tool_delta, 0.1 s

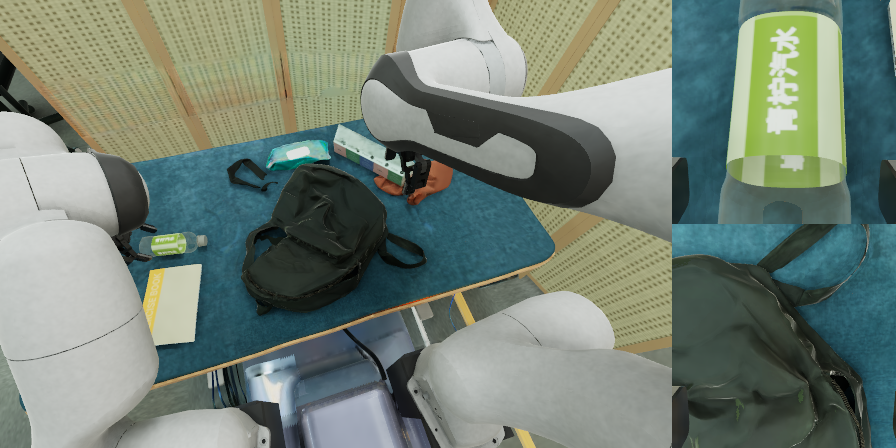R 123 478 404, 0 100 0, 29 0 -96, 85. L -518 768 398, 64 77 9, 14 0 -99, 80. Camera 808, 0 86 51, 100 0 0

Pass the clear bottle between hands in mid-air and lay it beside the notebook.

R500500500500500500501 L507502453500500500499
